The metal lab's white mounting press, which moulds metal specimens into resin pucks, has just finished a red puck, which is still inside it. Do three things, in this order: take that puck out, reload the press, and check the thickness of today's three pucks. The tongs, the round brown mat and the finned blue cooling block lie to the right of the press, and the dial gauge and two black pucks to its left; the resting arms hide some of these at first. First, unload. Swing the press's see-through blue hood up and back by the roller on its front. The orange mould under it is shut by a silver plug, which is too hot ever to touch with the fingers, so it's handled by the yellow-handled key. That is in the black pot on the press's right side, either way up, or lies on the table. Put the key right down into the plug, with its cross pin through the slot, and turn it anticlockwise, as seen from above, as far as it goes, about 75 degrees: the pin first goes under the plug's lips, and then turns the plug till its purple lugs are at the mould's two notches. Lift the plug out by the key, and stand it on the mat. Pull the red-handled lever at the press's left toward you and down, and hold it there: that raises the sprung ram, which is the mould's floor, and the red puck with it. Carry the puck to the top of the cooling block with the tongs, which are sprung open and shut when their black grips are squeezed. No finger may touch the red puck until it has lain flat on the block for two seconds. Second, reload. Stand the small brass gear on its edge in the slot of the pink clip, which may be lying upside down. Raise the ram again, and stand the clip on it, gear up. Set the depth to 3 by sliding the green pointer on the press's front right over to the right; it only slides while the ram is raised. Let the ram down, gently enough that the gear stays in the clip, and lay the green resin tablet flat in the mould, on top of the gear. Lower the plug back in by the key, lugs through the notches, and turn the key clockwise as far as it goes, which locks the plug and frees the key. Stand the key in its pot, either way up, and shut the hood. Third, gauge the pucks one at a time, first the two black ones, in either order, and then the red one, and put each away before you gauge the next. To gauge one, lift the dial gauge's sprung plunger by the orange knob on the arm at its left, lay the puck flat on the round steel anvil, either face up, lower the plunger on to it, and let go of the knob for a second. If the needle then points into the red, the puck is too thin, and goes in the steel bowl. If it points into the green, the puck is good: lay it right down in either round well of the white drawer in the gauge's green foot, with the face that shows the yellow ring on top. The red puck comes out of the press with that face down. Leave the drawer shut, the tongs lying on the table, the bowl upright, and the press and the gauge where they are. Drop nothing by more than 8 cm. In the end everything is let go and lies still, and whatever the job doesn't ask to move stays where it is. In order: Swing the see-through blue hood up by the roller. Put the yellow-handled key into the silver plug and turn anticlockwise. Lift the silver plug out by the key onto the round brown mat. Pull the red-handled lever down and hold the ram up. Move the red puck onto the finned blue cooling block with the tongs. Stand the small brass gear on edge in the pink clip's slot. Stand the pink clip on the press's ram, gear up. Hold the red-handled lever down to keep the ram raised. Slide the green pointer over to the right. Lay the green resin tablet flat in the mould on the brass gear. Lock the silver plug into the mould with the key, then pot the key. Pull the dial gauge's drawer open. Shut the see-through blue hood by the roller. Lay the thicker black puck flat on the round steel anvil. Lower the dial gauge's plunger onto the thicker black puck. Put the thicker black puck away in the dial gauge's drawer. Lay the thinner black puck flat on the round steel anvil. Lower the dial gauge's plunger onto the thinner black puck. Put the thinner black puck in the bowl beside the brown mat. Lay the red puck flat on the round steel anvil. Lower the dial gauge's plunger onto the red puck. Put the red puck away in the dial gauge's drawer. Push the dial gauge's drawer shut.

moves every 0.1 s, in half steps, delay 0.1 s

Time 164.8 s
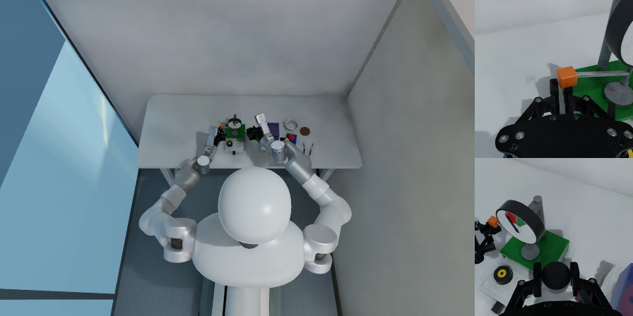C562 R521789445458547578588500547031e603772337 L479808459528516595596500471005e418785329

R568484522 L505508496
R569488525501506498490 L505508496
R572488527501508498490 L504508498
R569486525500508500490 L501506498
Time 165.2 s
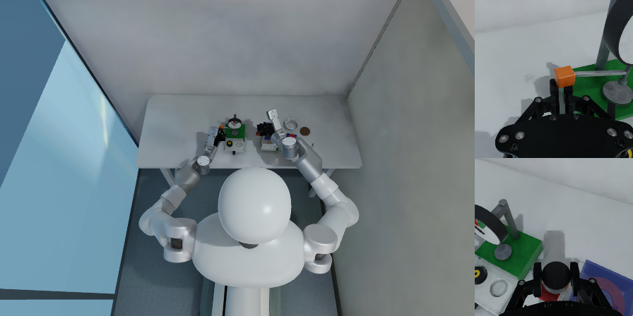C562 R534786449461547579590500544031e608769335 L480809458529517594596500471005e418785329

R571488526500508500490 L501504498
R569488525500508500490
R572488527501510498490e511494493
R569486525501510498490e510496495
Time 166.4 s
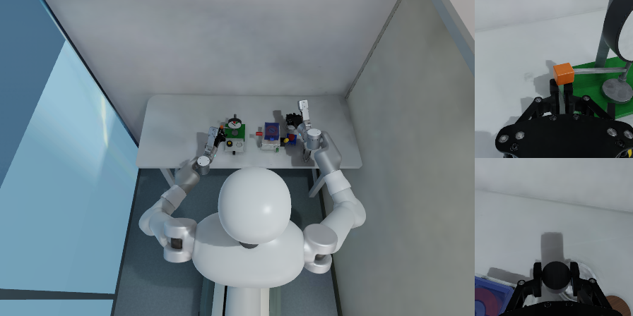C562 R573790466480546586597500523031e612766334 L480809458529517594596500471005e418785329

R518562525498512499490
R512540514500508500490
R512532512500506500490
R512532514500506500490
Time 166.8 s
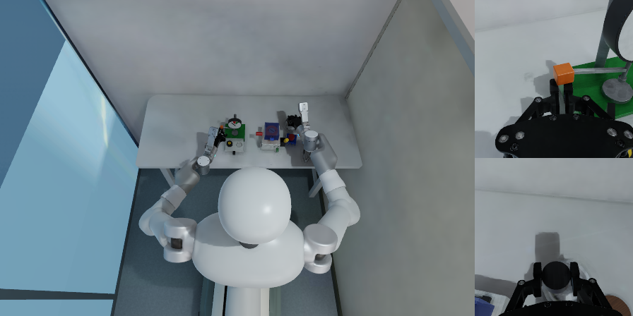C562 R576799471486546588599500516031e608768336 L480809458529517594596500471005e418785329

R509532512498506499490
R505524510
R506518509500504500490
R508514507
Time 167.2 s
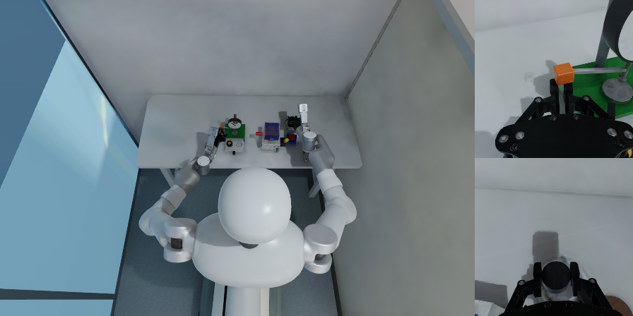C562 R577804473488547588599500513031e605769338 L480809458529517594596500471005e418785329

R505514508500504500490
R504514505
R503512507
R506512506501502498490
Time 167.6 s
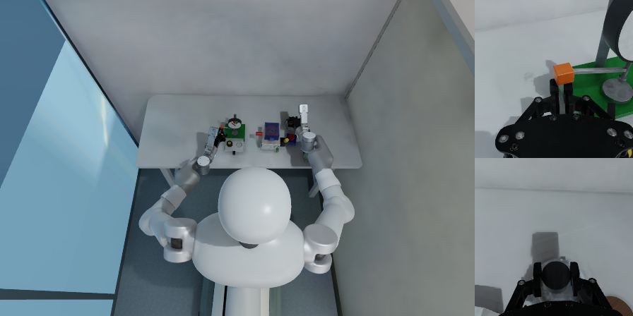C562 R578807474490547588599501511031e604770339 L480809458529517594596500471005e418785329

R502506504
hold
hold
hold
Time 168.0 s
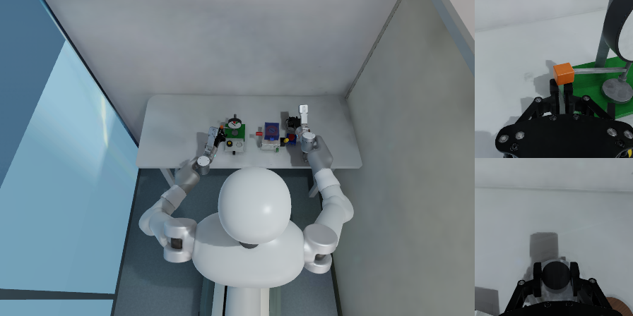C562 R579808474491547588599500511031e603770339 L480809458529517594596500471005e418785329

hold
R500518500
R500530500
R498530496
R498522499
R498520499
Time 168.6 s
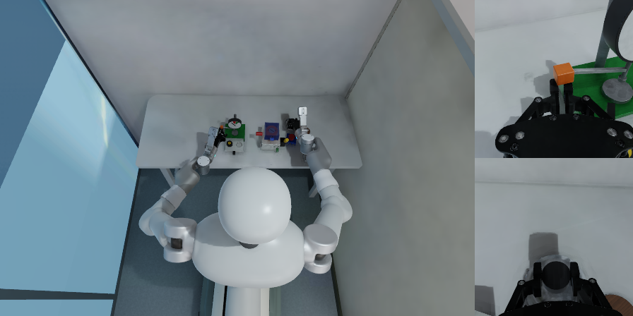C562 R579812475491546588599500510031e602771339 L480809458529517594596500471005e418785329

R498520499
R498518499
R498518499
R499518497
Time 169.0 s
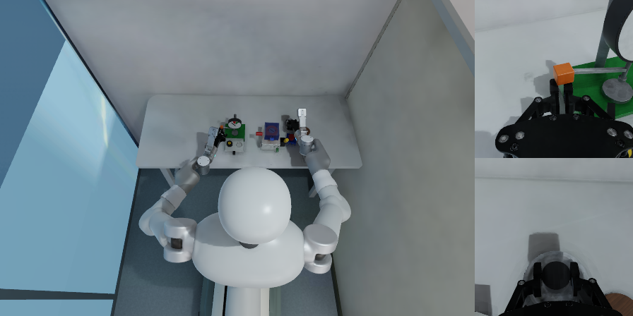C562 R579816475491546588599500510031e600772339 L480809458529517594596500471005e418785329

R499518497
R498512499
R498506499498500499514
R498502499500500500508
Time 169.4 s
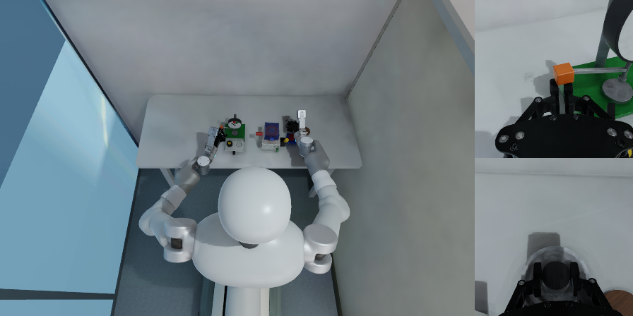C562 R579818474491547588599500510033e600772339 L480809458529517594596500471005e418785329

hold
hold
hold
hold
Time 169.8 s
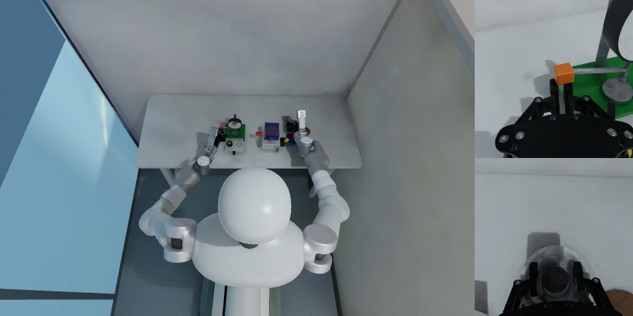C562 R578818474491547588599500510038e601772339 L480809458529517594596500471005e418785329

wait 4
R500476500
R501452498
R504450481500484500510
R507464462500468500510
R516484451501464498506
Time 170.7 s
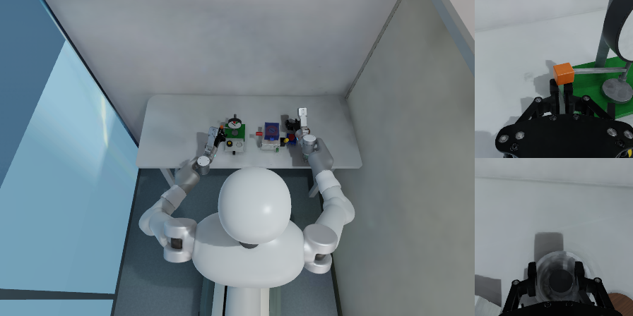C562 R578810470480547586597501522047e607770336 L480809458529517594596500471005e418785329

R510492448501464498500
R510496448498466499500
R511494451498464499500
R510492457501468498500
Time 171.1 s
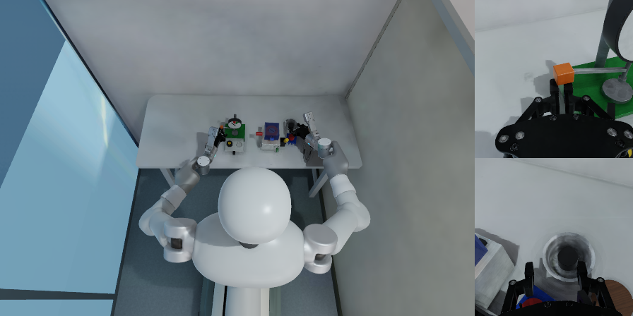C562 R578808459456547577587501549047e617765330 L480809458529517594596500471005e418785329

R514494464501476498500
R510496471498478499500
R511498486498488499500
R509496489501492498500
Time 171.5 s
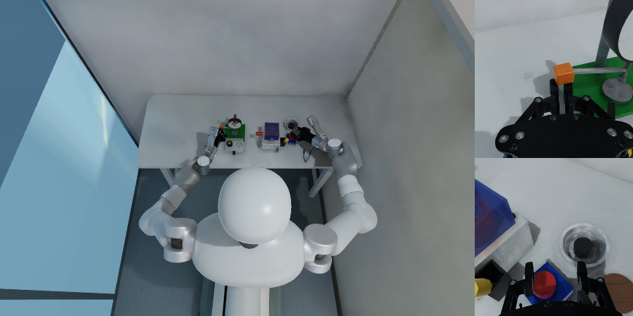C562 R580807453445547569579500562047e620762329 L480809458529517594596500471005e418785329

R505498484500490500500
R508498486500490500500
R507498488501490498500
R507498488501490498500
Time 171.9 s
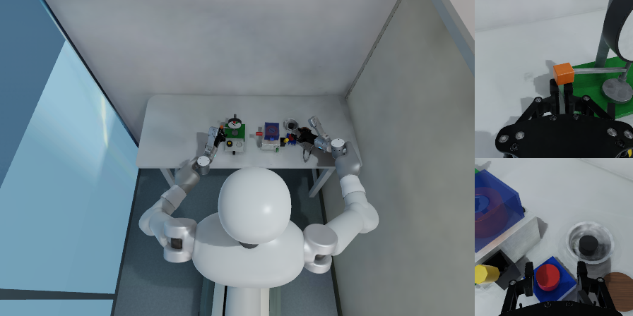C562 R580807450440547565573500568047e621761329 L480809458529517594596500471005e418785329

R507498485500490500500
R507498488500494500500
R507498497
hold
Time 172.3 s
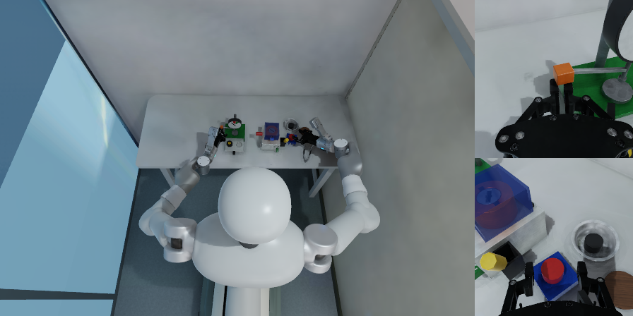C562 R580806448437547562570500571047e621760329 L480809458529517594596500471005e418785329

hold
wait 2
R491518504
R483530509
R480534506
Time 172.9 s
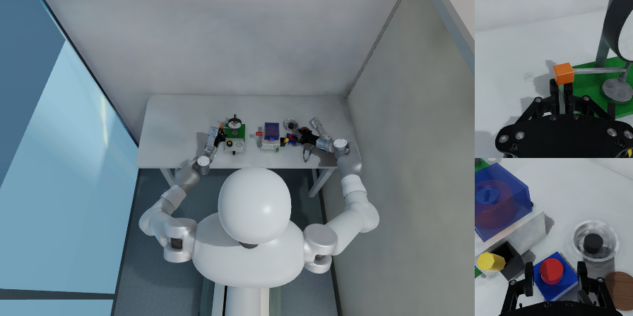C562 R579809449437546562570500572047e620761329 L480809458529517594596500471005e418785329

R490522505
R492520505
R494520506
R494520506
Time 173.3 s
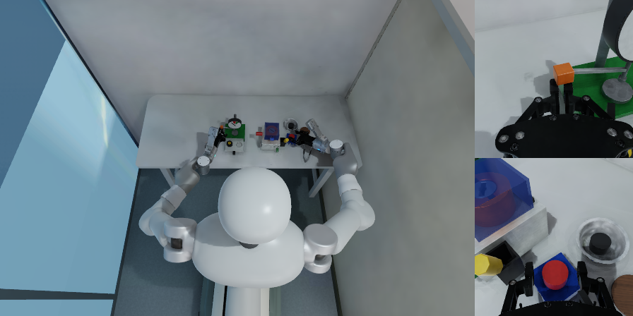C562 R577813450437546562570500572047e617763331 L480809458529517594596500471005e418785329

R495516504
R495514504
R495516504
R495516504
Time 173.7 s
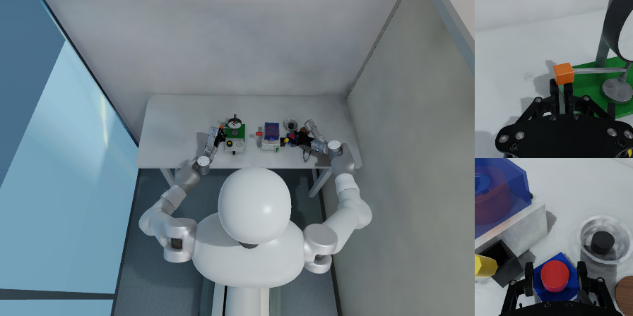C562 R576816451437546562570500571047e615764333 L480809458529517594596500471005e418785329

R496508502
R498504499498500499472
R500500500500500500472
R500500500500500500483
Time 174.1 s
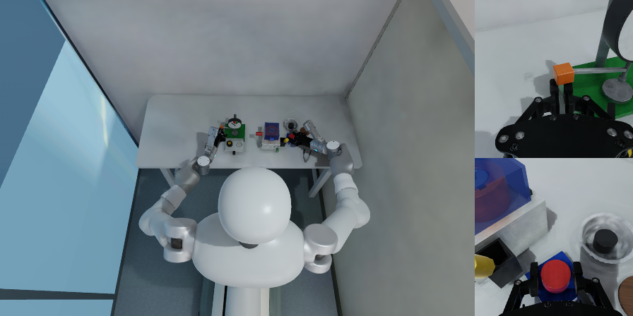C562 R575817451437547562570500572031e615764334 L480809458529517594596500471005e418785329

R500500500500500500490
R500500500500500500490
R500500500500500500490
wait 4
R500472500
R500444500
R494426494
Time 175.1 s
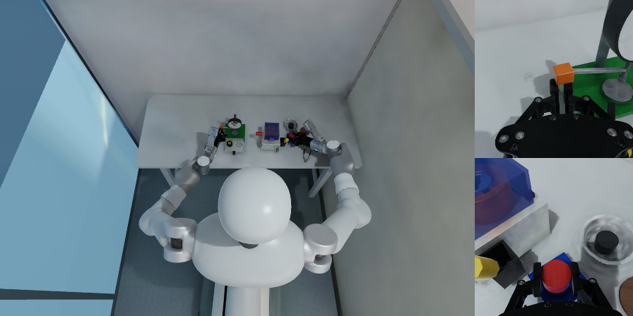C562 R575812451437547561570500572031e617763332 L480809458529517594596500471005e418785329

R485426486502504501490
R483432482
R478438478500502500490
R478436478500504500490
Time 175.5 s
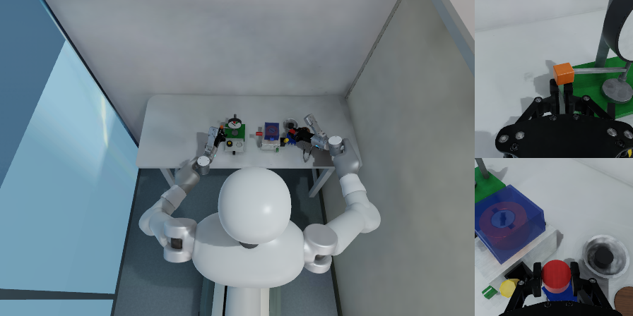C562 R572799447439548563572501570031e623759327 L480809458529517594596500471005e418785329

R475432476502504501490
R468440476503504499490
R457446479503504499490
R451450477500504500490
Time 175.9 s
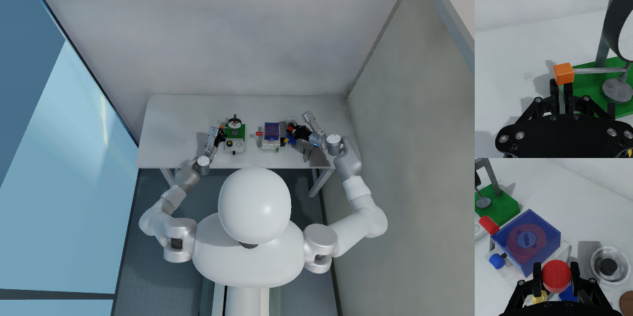C562 R565786443441547566574500567031e626757324 L480809458529517594596500471005e418785329

R442466484500504500490
R433480490502504501490e483524509
R425490490e476532513
R425494492502504501490
